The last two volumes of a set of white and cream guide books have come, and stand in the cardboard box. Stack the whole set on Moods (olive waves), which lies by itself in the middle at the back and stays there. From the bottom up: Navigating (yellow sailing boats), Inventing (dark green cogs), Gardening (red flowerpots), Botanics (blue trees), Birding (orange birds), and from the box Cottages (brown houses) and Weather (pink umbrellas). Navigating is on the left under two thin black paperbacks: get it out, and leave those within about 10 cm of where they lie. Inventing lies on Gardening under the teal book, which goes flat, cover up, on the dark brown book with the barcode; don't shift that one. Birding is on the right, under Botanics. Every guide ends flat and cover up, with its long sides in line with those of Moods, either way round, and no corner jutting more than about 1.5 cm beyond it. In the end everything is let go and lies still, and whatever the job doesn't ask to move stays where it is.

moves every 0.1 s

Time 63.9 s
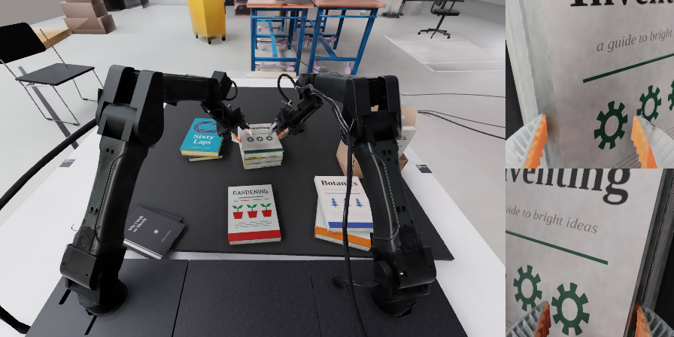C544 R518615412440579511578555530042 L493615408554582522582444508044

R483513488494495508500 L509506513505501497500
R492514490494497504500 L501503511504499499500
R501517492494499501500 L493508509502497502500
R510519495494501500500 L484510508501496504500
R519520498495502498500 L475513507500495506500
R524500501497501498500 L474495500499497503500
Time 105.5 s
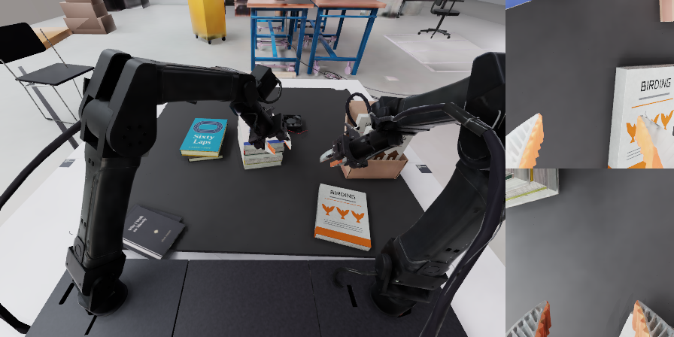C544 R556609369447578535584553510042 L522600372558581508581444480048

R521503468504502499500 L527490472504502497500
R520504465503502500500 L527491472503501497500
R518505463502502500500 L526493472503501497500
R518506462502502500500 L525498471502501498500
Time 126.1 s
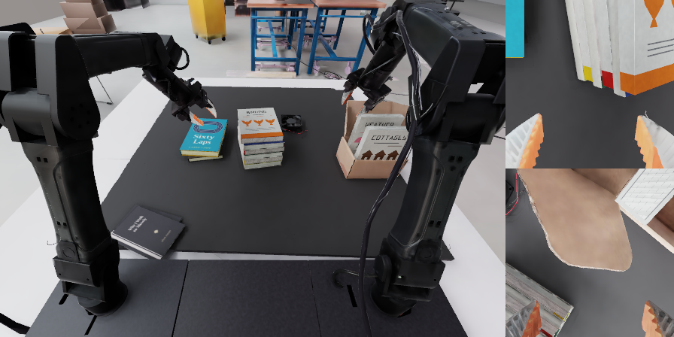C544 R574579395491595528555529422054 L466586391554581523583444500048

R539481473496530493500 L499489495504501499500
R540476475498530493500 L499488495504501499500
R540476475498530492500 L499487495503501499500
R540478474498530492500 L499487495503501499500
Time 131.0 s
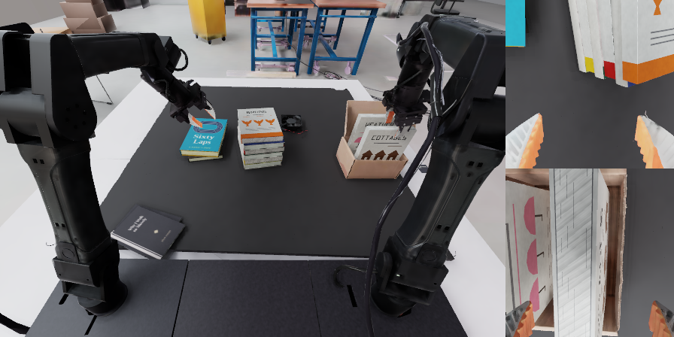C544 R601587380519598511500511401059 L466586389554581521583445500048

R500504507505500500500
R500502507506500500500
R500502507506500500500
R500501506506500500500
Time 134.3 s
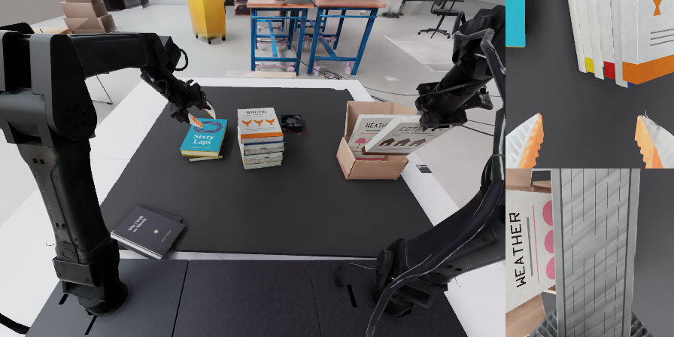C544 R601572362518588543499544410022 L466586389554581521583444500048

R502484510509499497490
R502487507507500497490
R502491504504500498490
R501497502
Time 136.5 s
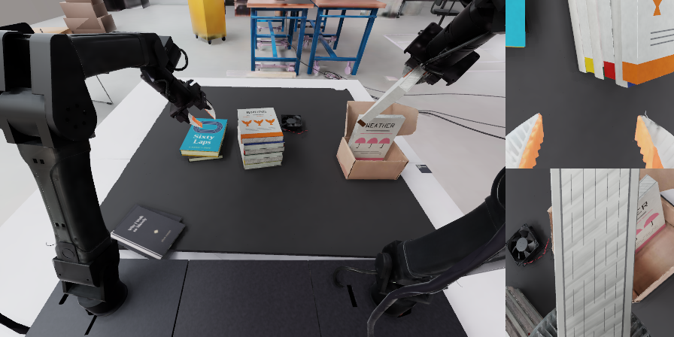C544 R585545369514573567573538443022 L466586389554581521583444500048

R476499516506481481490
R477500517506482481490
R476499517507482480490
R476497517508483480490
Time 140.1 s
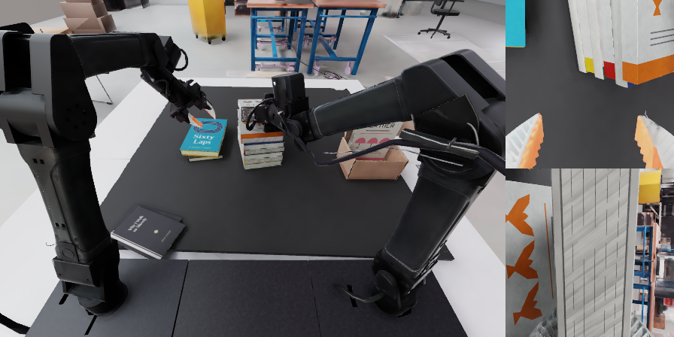C544 R507580399471532590499406533022 L466586389554581521583444500048

R495498505511496500490
R496500504508497500490
R497502503507498501490
R498502503506498501490
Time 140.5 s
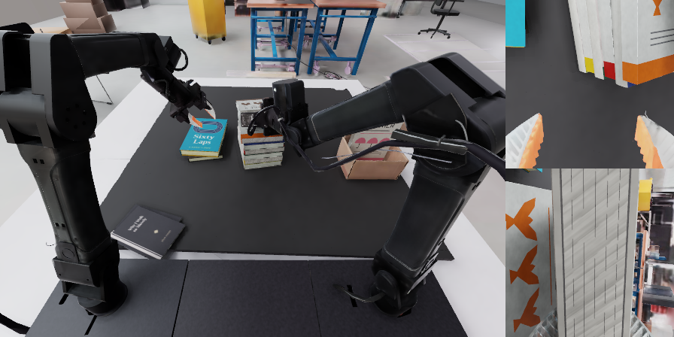C544 R506582399469529590495405529022 L466586389554581521583444500048

R499503503506499501490
R499503503506499501490
R500502504505499501490
R500499504505500502490
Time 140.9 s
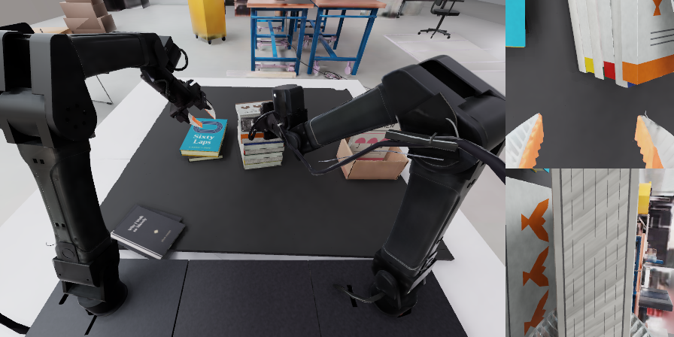C544 R506585399468529590492404528022 L466586389554581521583444500048

R500496504505500503490
R500494503505500503490
R500495503504500503490
R500496503504500503490
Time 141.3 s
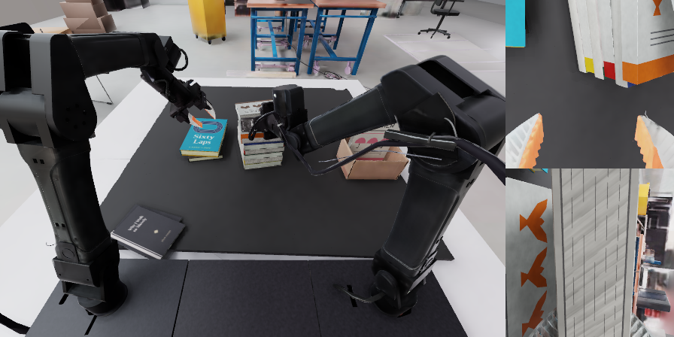C544 R506585399468528590492404527022 L466586389554581521583444500048

R501496503504500503490
R500496503503501503490
R500496502503501503490
R499496501502500502490
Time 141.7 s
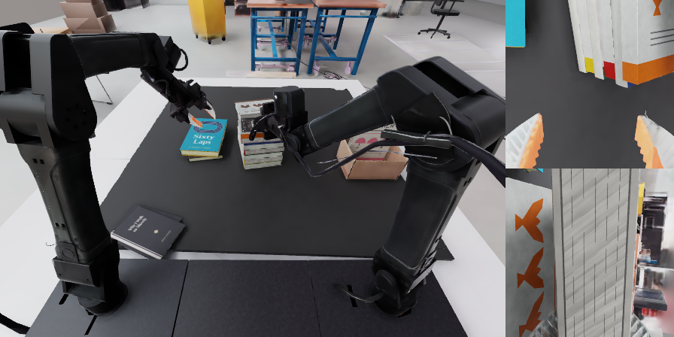C544 R506585400468526591494403525022 L466586389554581521583444500048

R499496501
hold
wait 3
R502507500
R503513500
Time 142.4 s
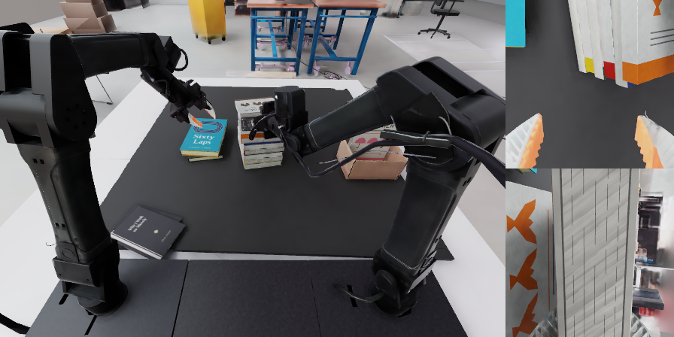C544 R506584400467524591495403524022 L466586389554581521583444500048

R504518500499499501490
R505520500
R503510499493499500514
R502499498487499499508
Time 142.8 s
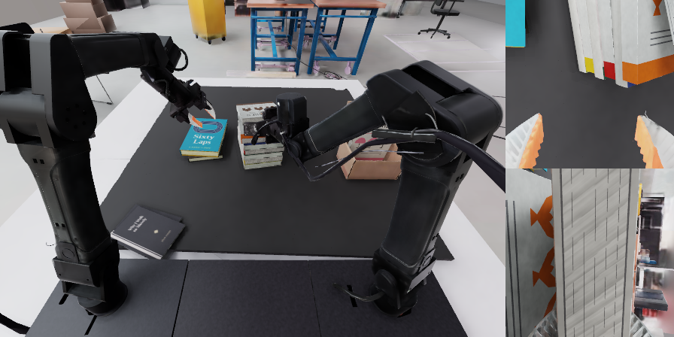C544 R507588401467525591496403525027 L466586389554581521583444500048

R502502496480500497514
R504506493474500495500
R507518487469500493511
R508532482464500490507
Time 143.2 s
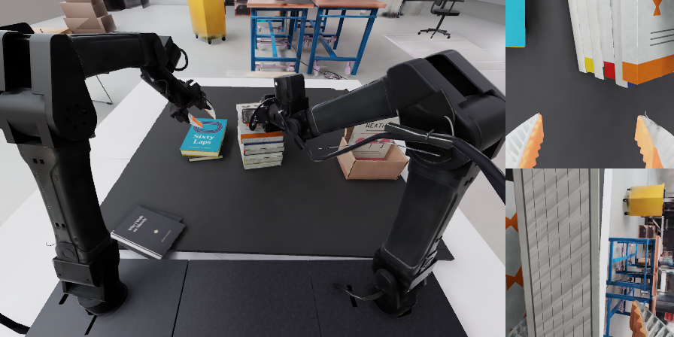C544 R506583403467537587496408538041 L466586389554581521583444500048

R510537475465500490508
R511536469467500491505
R511542461473499492500
R511542457479499493500
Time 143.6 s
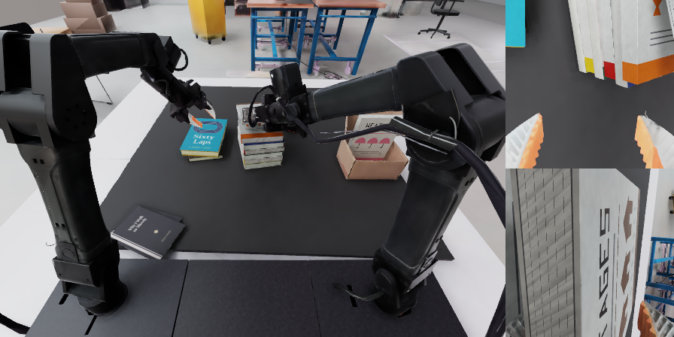C544 R508588400469554578493417555048 L466586389554581521583444500048

R510534457485499494500
R510529459488500494500
R508525461489499494500
R509524461489500494500
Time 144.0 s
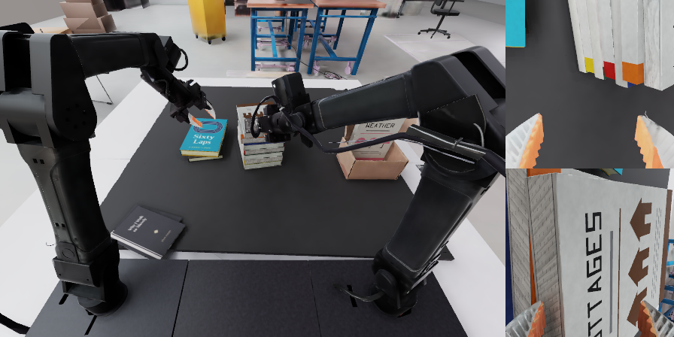C544 R509591392468557576492419558048 L466586389554581521583444500048

R514528458487500492500
R517535456484501490500
R517539458483501489500
R515524462484501490500
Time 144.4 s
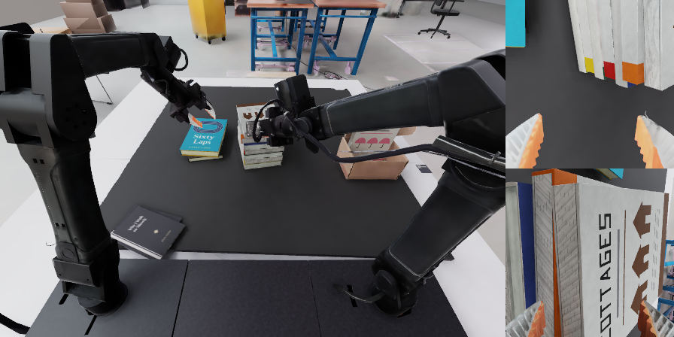C544 R509590387468556576492418557048 L466586389554581521583444500048

R514510464485501490500
R514511468486500490500
R513516473486500490500
R512526478486501490500
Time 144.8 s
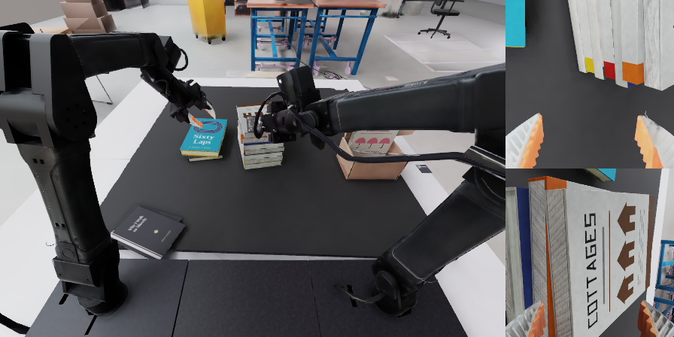C544 R510585383467556576492418557048 L466586389554581521583444500048

R512532479485501490500
R511531479486501490500
R511530479486500490500
R510529481487500491500
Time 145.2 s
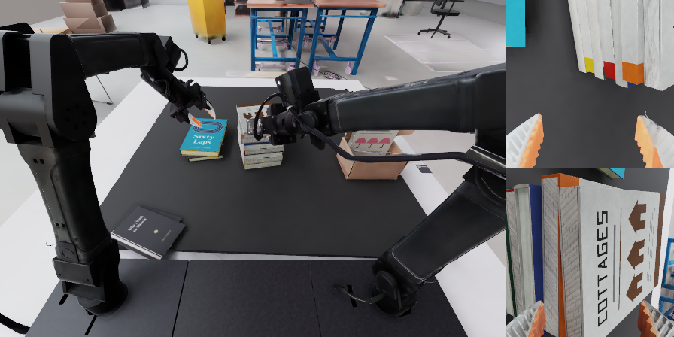C544 R511587382469559574491420560048 L466586389554581521583444500048

R510526483488500492500
R509522485490500493500
R508519487491500494500
R506515490493500495500
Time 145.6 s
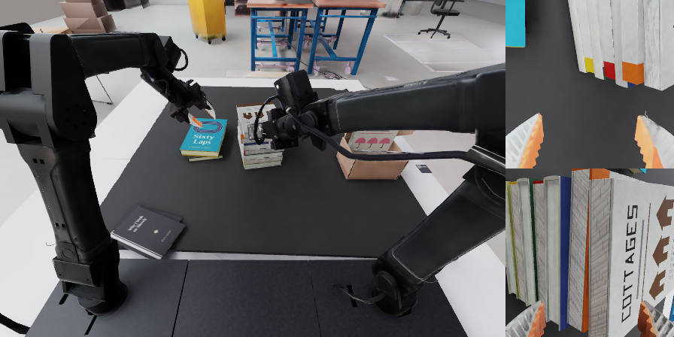C544 R512590379472565571487425564048 L466586389554581521583444500048

R505511493495500497500
R503507495497500498500
R501504498
R500502499
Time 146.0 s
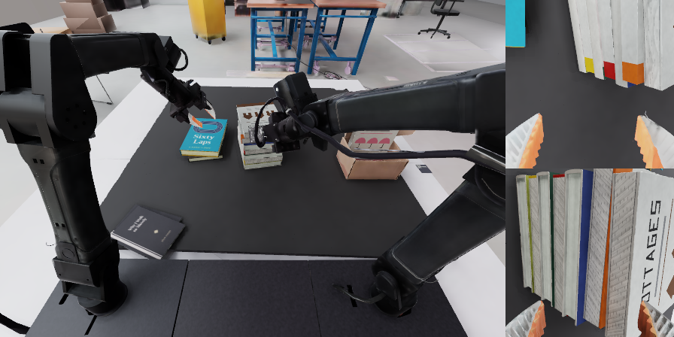C544 R513592377474568568486427567048 L466586389554581521583444500048

hold
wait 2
R501481502501502503500
R501462504502504506500
R505455505500510509500
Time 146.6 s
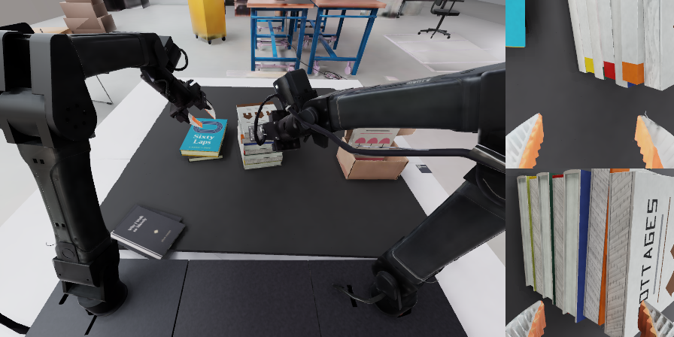C544 R513589378474568568488428568048 L466586389554581521583444500048

R508454505498516513500
R515468503494520513500
R520481502490522513500
R524488503489523513500
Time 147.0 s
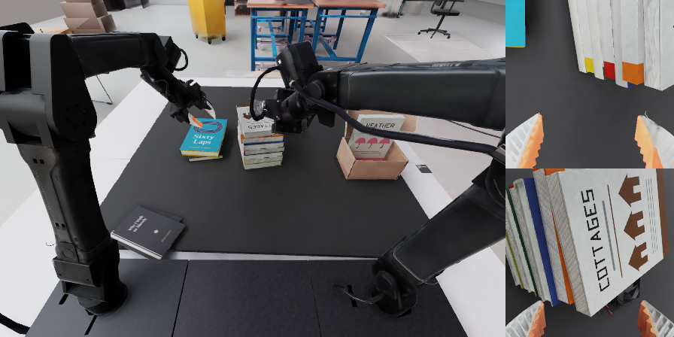C544 R515578379477568570509430571048 L466586389554581521583444500048

R528490505490524514500
R528496506490524514500
R527499506490523513500
R526501507490523513500
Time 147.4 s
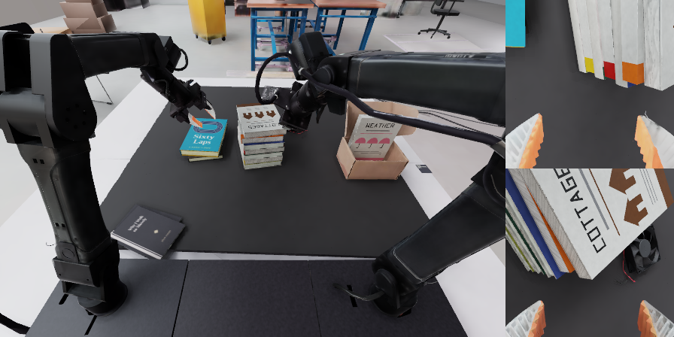C544 R523576380484572568535440572048 L466586389554581521583444500048

R525503509491523513500
R525505509491524513500
R525505508491524514500
R525501508493524514500
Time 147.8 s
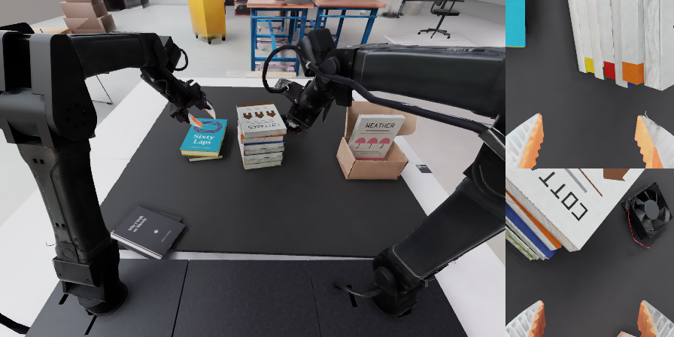C544 R531578383491576565558451566048 L466586389554581521583444500048

R525499508494524514500
R524499508494524514500
R524500508494524514500
R524500508494524514500
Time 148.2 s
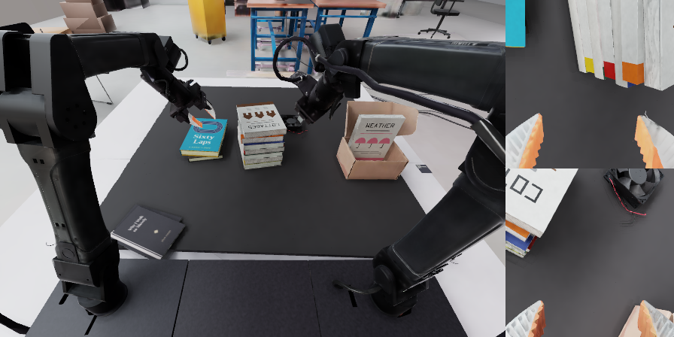C544 R539577385496578562578463551048 L466586389554581521583444500048

R524501507494524514500
R524500507494524514505
R523501507495524514505
R523501507495524514500
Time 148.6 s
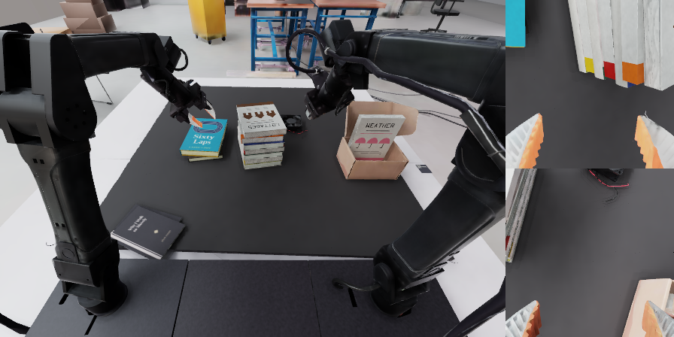C544 R547577387502581559592475531052 L466586389554581521583444500048

R523501507495524513500
R523501507496524513500
R523501507496524513500
R524501506496524513500
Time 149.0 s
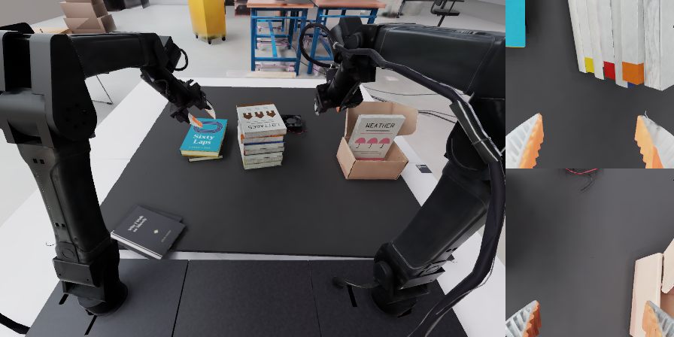C544 R554577389507583555599487508052 L466586389554581521583444500048

R524501507496525513500
R523501506496525513500
R523502505496525513500
R523503505497525513500
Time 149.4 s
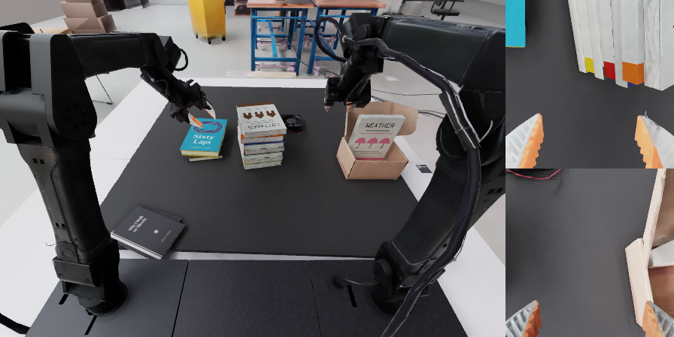C544 R562576391511585551598498483052 L466586389554581521583444500048

R523503505497525512500
R523503505497525512500
R523502506497525512500
R524502505497525512500
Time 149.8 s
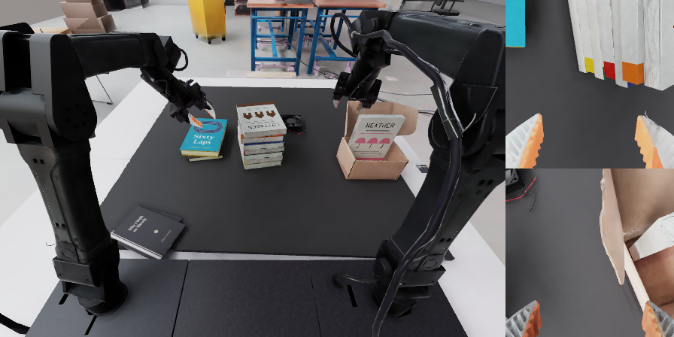C544 R569576393514587547591508458052 L466586389554581521583444500048

R524503505497525512500
R524504504497525511500
R523504503497525511500
R523504503498525511505
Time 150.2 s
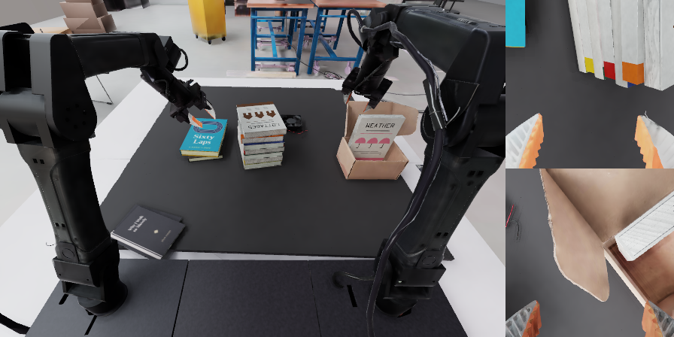C544 R576576395516589542576516437054 L466586389554581521583444500048

R524504503498526511505
R524504503498526511500
R524504504497526510500
R523505503497526510500
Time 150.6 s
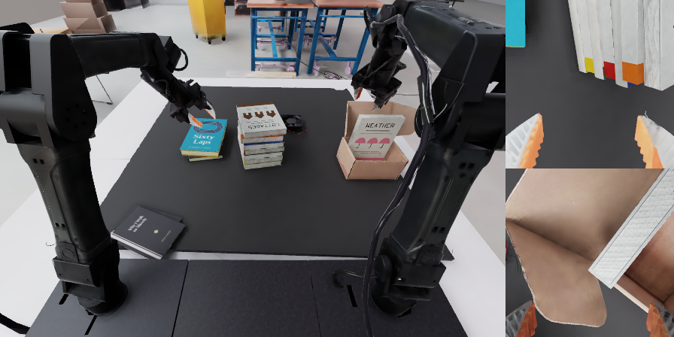C544 R584575397518591538555523420057 L466586389554581521583444500048

R523506501497526510500
R524507499497526510500
R525507499497527510500
R524509500496527510500
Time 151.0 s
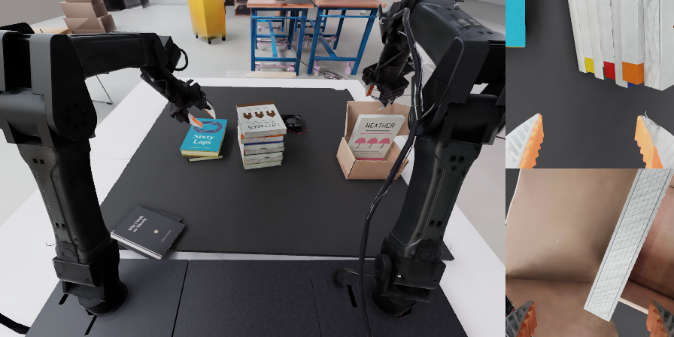C544 R590575399520592534533527410057 L466586389554581521583444500048

R522511499496525509500
R515512496495519507500
R512514494495513506500
R511513495495509504500
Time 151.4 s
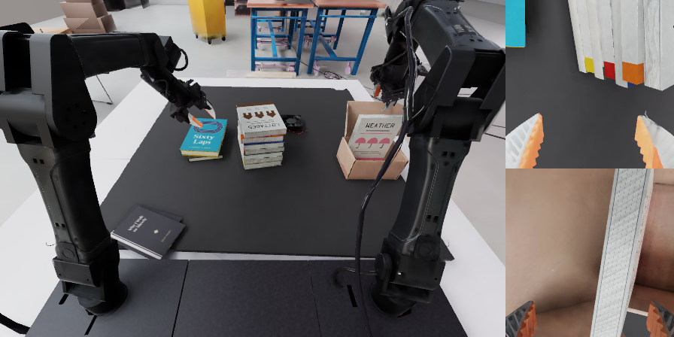C544 R596576400520594529511527404057 L466586389554581521583444500048

R512513497496507503500
R512513498496506503500
R511513498496505503500
R511512499497504502500
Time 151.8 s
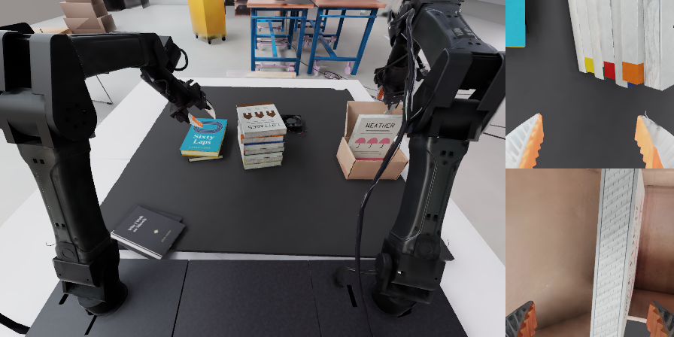C544 R599578400520594526504526404057 L466586389554581521583444500048

R510512499497504502500
R508511499497503502500
R506511499497502502500
R505509499497501502500
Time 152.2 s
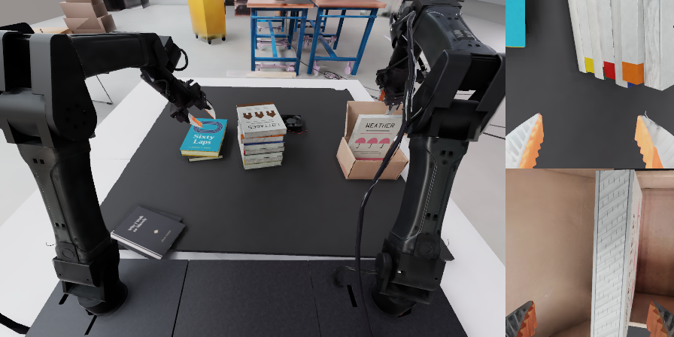C544 R600579400520594526501526403057 L466586389554581521583444500048

R504507499497501501500
R504507499
R504508498497500501500
R503508497497500501500
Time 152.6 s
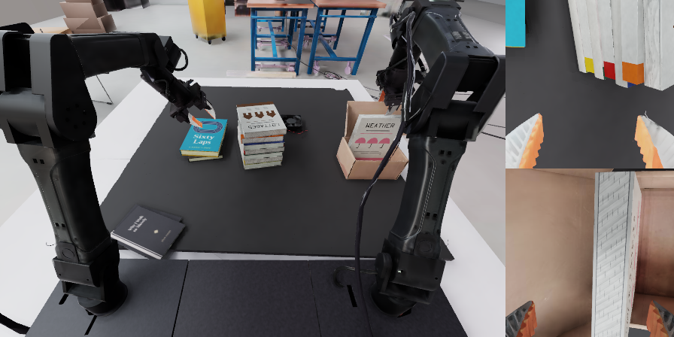C544 R601580400520595525500525403057 L466586389554581521583444500048

R502505498
R500503499
R499503499
hold
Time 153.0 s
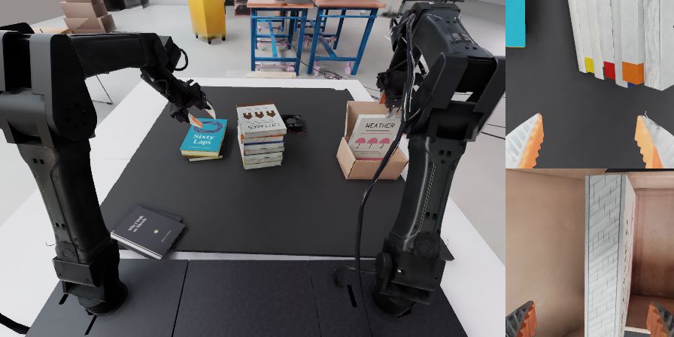C544 R601581399519595523500523403057 L466586389554581521583444500048

hold
hold
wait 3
R499498501
R499500501
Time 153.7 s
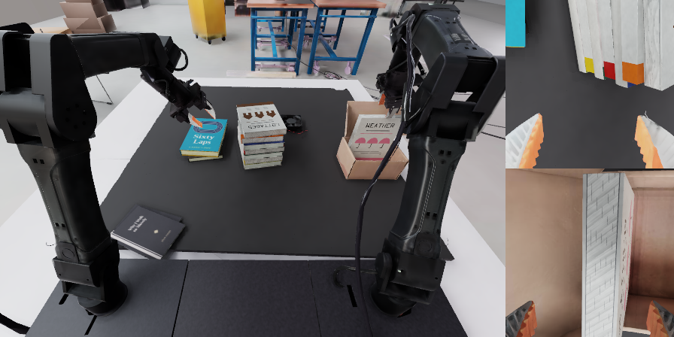C544 R601582399519596522500522403057 L466586389554581521583444500048

R499502501
R500506500
R500503501503500499500
R500500502505500499500
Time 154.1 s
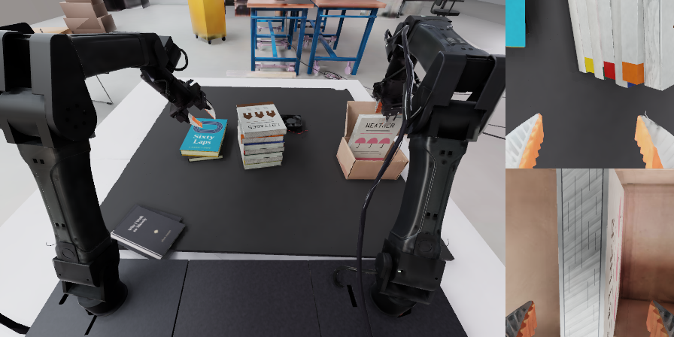C544 R601589398518597518500518402057 L466586389554581521583444500048

R500497503506500498500
R501497503506500498500
R501499504506500498500
R502507500503500498487
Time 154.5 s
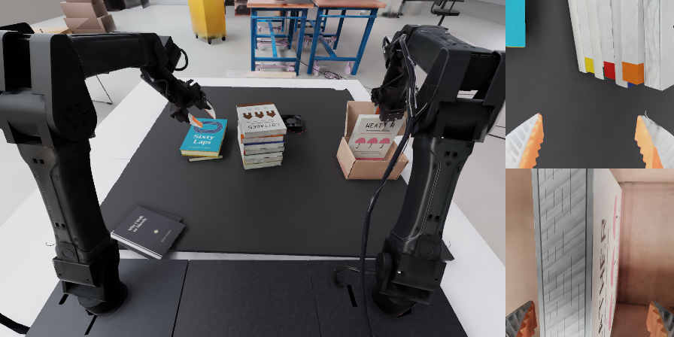C544 R601592397518597518500519402057 L466586389554581521583444500048

R501514495500500498487
R502510492498500498478
R502504490496500498484
R503494494499500498462
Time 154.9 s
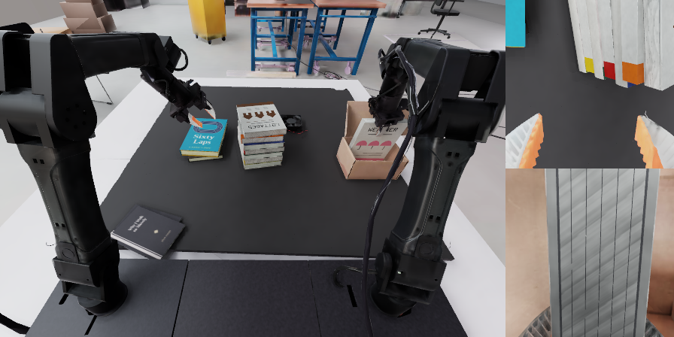C544 R600599394518597514501514401026 L466586389554581521583444500048

R503492495499500498470
R503492497500500498479
R503492497500500498479
R503492498500500498479
R504483500503501497490
R506474503507501496490
R506468501508501496490
R505462498509501496490
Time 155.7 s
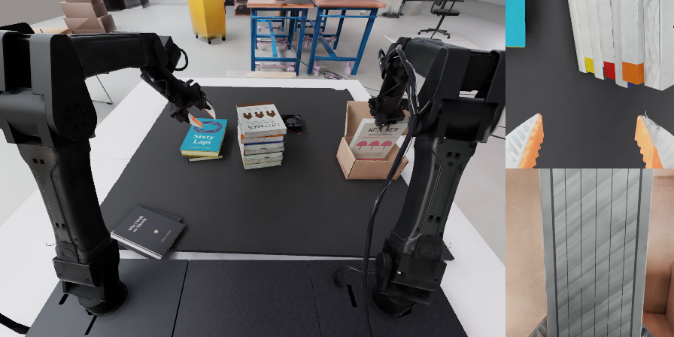C544 R600598394517598514501514401022 L466586389554581521583444500048

R505452493512501496490
R505446489515501497490
R505445484517501497490
R504446485519501498490
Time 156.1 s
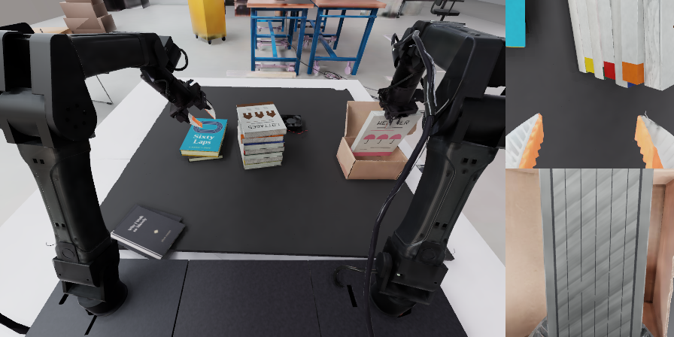C544 R601587387519596520501521402022 L466586389554581521583444500048

R503450486521500498490
R502452489523500499490
R502454489526499499490
R502454489528499499490
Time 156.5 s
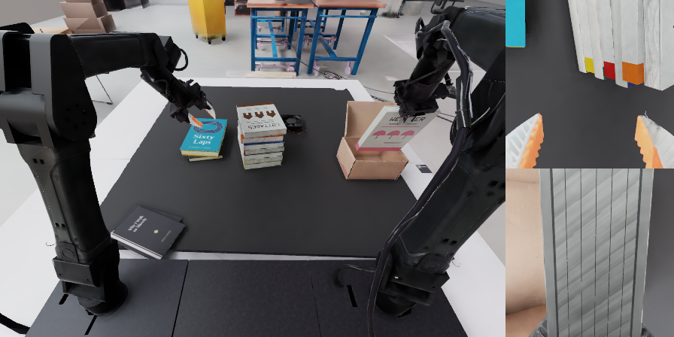C544 R601578378519593531500531405022 L466586389554581521583444500048

R502462499524499498490
R502468511520499498490
R503476522516498497490
R503483522513499498490
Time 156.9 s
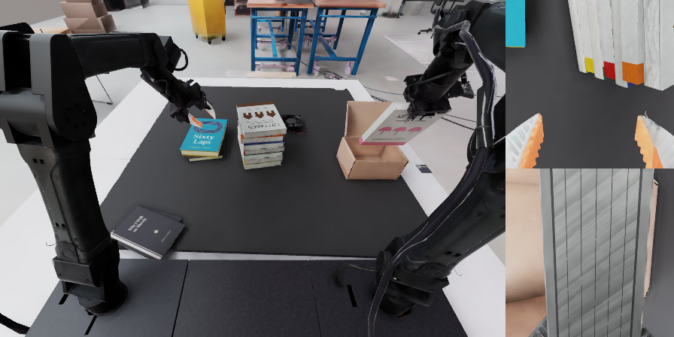C544 R601573374519589541499542409022 L466586389554581521583444500048

R503484519511499498490
R503484518511499498490
R503485516510499498490
R503486514509500498490
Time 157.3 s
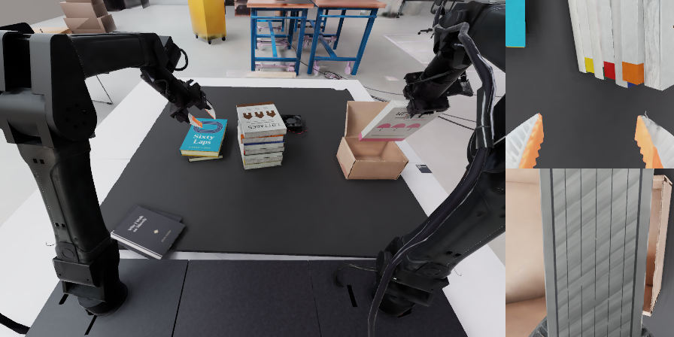C544 R601571376519587545500546411022 L466586389554581521583444500048

R502488510507500498490
R501491506505500499490
R500493503503500499490
R500495500
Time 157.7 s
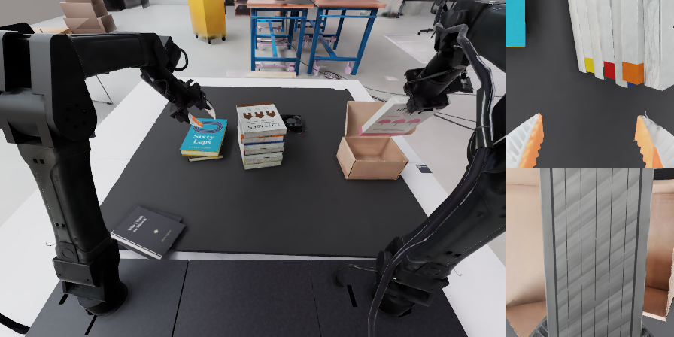C544 R601570378519585549501550413022 L466586389554581521583444500048

R500495499
R500496499
R500497499
hold
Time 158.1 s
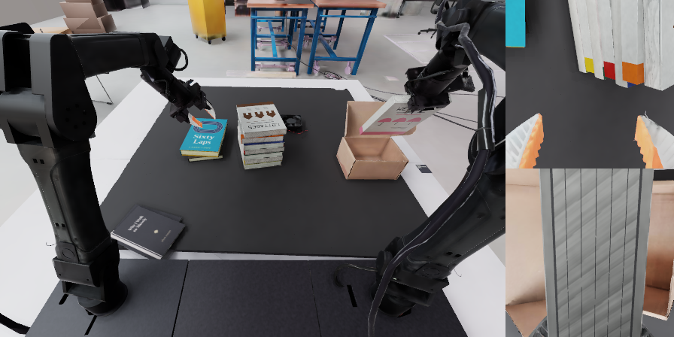C544 R601569378520584550501551414022 L466586389554581521583444500048

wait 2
R501485501501500500490
R501471502502500499490
R500459502
R500460501
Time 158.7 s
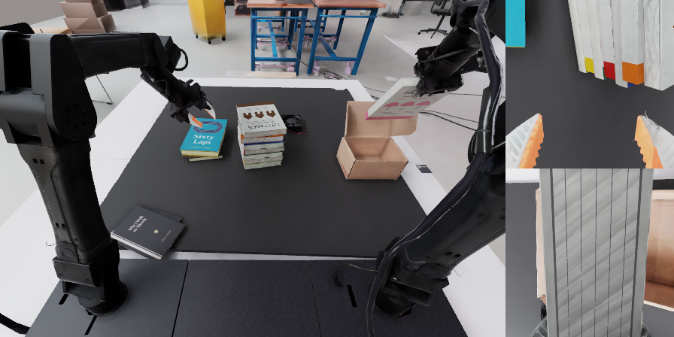C544 R602558379522580555502556417022 L466586389554581521583444500048

R496474498494495498490
R493488497491490496490
R487499497489484492490
R482501500490480489490
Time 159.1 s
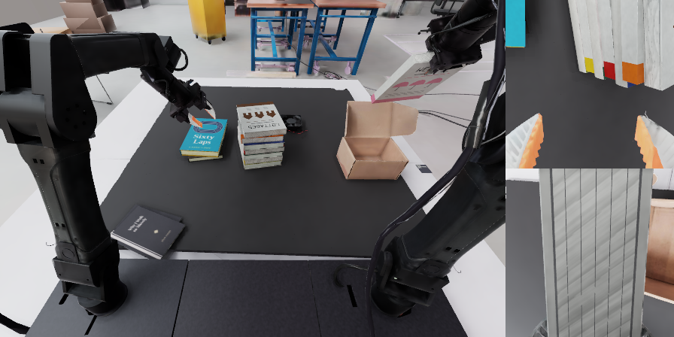C544 R600544379522578559513558420022 L466586389554581521583444500048

R481504503492480489490
R484505505495483489490
R487505506497486490490
R488503505499487490490
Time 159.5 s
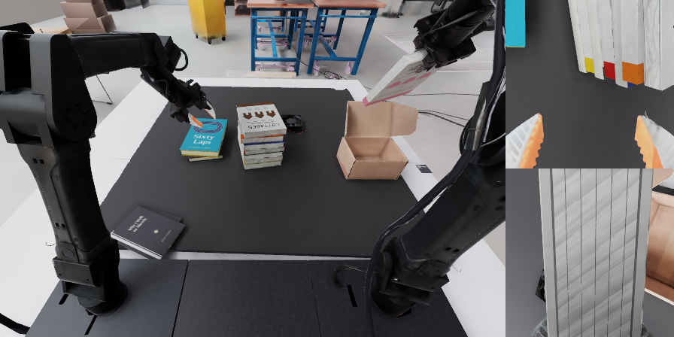C544 R594543380518578560532553421022 L466586389554581521583444500048

R484502507500485488490
R480501509502482485490
R476502511503480483490
R475503513503479482490
